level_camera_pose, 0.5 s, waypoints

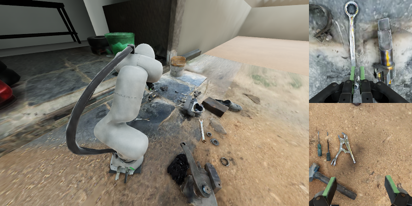R 151 311 -575, 46 89 0, 1 0 -100, 90. L -54 581 858, 0 100 0, 64 0 -77, 12. Camera 714, 0 69 73, 100 0 0
R538578106546589500501500400090 L487645464500600500564500423012

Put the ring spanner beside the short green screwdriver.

R538578106546589500501500400091 L485665468500600500563500423042
